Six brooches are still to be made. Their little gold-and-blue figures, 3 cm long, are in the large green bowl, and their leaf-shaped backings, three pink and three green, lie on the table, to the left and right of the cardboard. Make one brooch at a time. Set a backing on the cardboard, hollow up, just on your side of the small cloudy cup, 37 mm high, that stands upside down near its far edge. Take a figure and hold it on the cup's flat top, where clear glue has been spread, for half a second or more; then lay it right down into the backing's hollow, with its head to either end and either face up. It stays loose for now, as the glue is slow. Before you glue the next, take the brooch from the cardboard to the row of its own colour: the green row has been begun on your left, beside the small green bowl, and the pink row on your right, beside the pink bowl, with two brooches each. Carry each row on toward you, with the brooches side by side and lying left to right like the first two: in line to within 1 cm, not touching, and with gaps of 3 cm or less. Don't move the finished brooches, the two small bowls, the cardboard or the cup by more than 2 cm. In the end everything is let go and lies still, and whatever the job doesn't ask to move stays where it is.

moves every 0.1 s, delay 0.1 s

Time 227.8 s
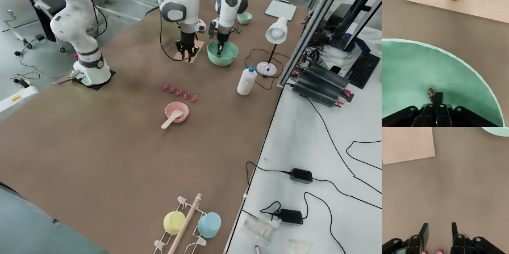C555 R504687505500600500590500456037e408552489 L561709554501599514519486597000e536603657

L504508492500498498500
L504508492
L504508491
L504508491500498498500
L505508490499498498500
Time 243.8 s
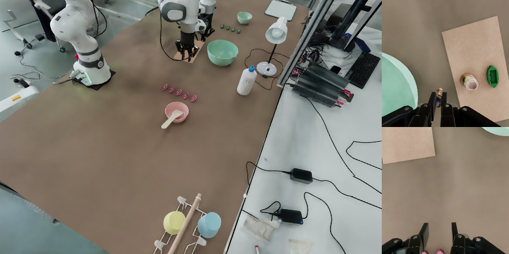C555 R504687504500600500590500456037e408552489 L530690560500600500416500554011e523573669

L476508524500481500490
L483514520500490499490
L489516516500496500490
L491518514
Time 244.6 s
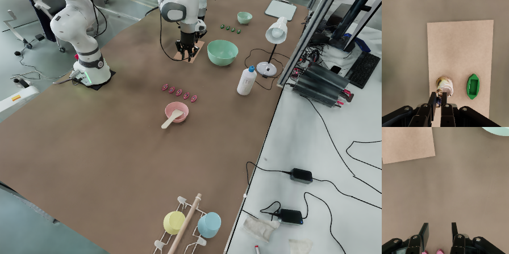C555 R504687504500600500590500456037e408552489 L521699568499600500407499536011e519570670

L498514502
L498514501
L499514501
L499513501
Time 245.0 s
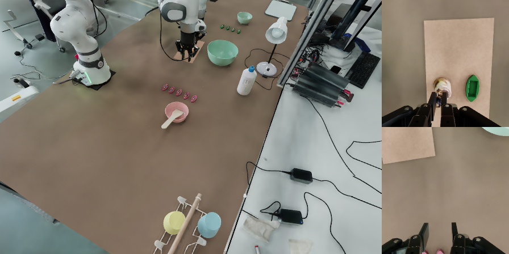C555 R504687504500600500590500456037e408552489 L520702569499600500407499536011e519571669

L499510501
L499507501
L500505501
L500504500
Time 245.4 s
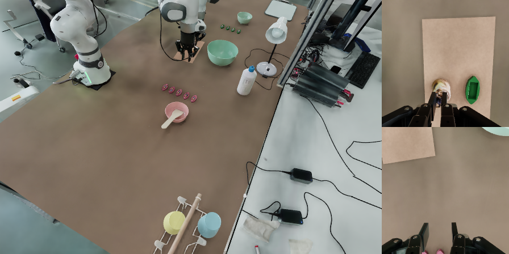C555 R504687504500600500590500456037e408552489 L520704569498600500407498535011e519572669

L500503501
L500503501
L500502501
hold
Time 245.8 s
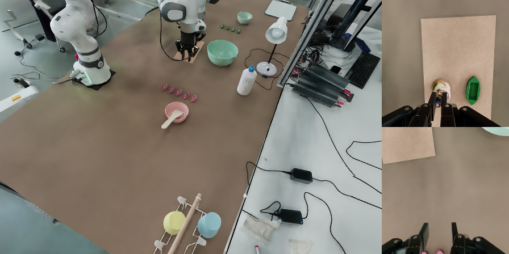C555 R504687504500600500590500456037e408552489 L519705569499600500407499536011e519572668

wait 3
L500501500
L500502500
L500503500
L500504500
L500505500
L500505500
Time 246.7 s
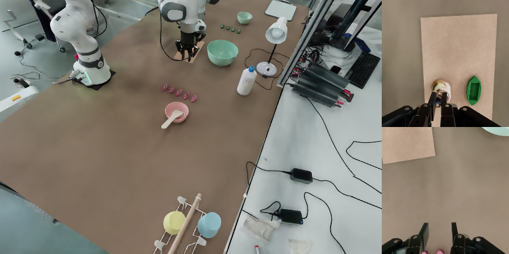C555 R504687504500600500590500456037e408552489 L520706569500600500407500536011e519572668

L500505499
L500504499
L500503499
L500503499
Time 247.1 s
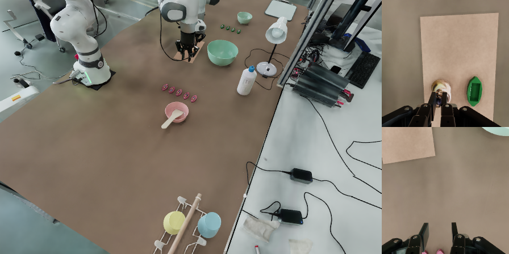C555 R504687504500600500590500456037e408552489 L520706569500600500407500536011e519573668

L500503499
L500503499
L500503499
L500503499
L500503499
L500503499
L500503499
L500503499
L500503499
L500503499
L500503499
L500503499
L500499499
L500496499
L500493499
L500490499
L500487500
L500484500
L497482501
L494480502
L482481508501499500490
L472483513
L464488519
L464492523
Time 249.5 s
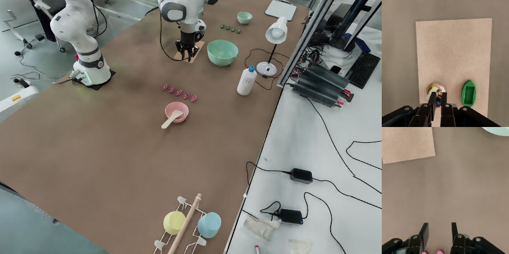C555 R504687504500600500590500456037e408552489 L515706569500600500407500536011e518572667

L469494523
L481492518
L492495514
L499497510
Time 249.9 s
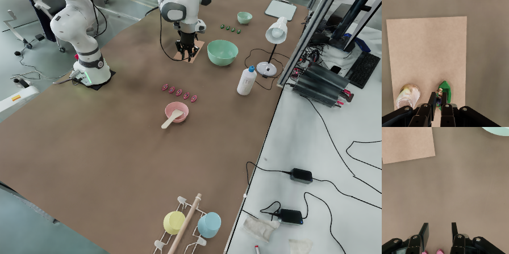C555 R504687504500600500590500456037e408552489 L506708573499600501407499536011e514571667

L502499508
L502501507
L502499505
L501501504
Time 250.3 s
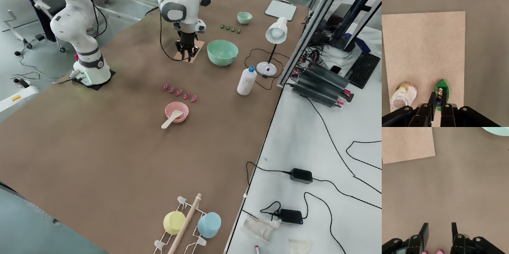C555 R504687504500600500590500456037e408552489 L506710575499600501407499536011e514571667

L500502502
hold
L500501502
L500501501
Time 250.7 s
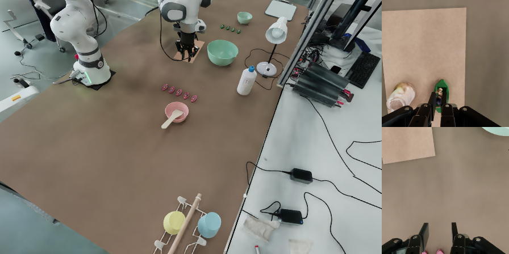C555 R504687504500600500590500456037e408552489 L506712575500600501407499536011e515572667

hold
L500497501
L500495501
L501494500
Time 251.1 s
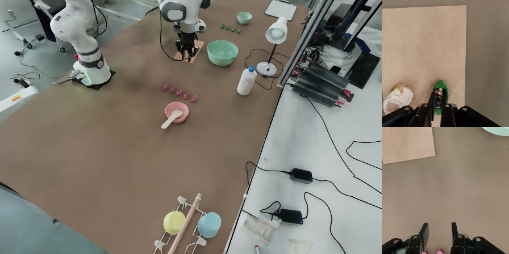C555 R504687504500600500590500456037e408552489 L505714575499600501407499536011e515572666

L501494500
L501494500
L501494500
L501494501
L501494501
L501494501
L501495501
L500497502
L500499503
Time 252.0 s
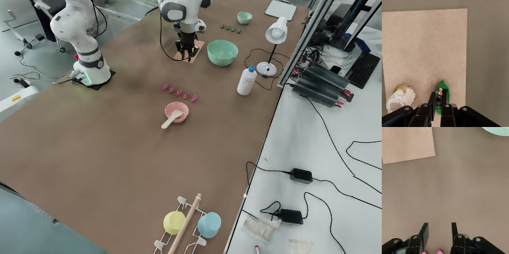C555 R504687504500600500590500456037e408552489 L506712574500600500407500536011e515572666

L499500504
L499501504
L499500504
L500500503
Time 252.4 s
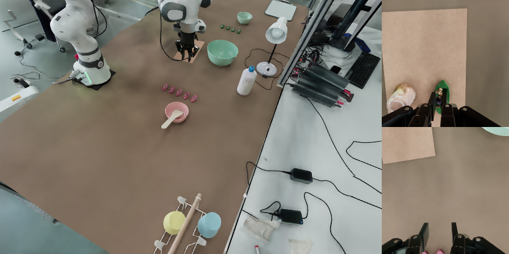C555 R504687504500600500590500456037e408552489 L506712575500600500407500536011e515572667

hold
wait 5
L500500501499501500490
L500501502499502500490
hold
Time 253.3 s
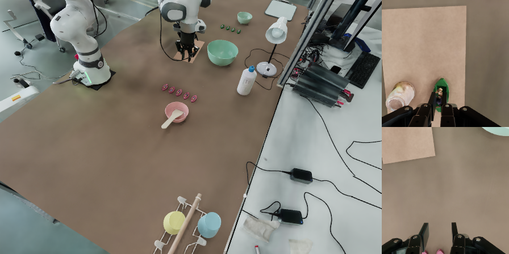C555 R504687504500600500590500456037e408552489 L506712576500600501407500536011e514572667

hold
hold
L500500498
L500502498
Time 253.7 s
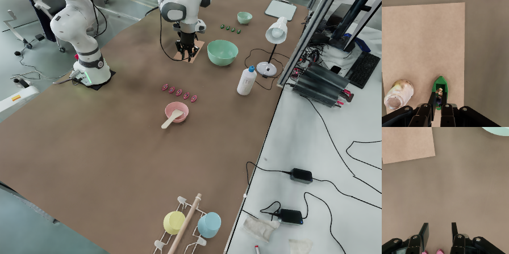C555 R504687504500600500590500456037e408552489 L506712576501600501407500536011e514571667

L501504498
L501505499
L501506499
L502505499
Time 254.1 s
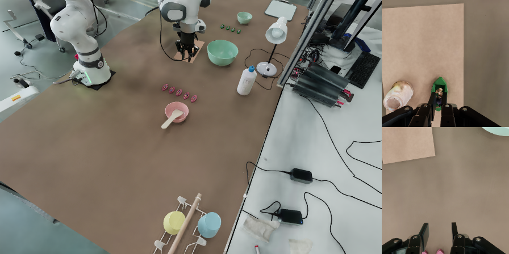C555 R504687504500600500590500456037e408552489 L505713576500600500407500537011e514571667

L502505498
L502505498
L502504497
L502504497
L502504498
L502505498
L501504498
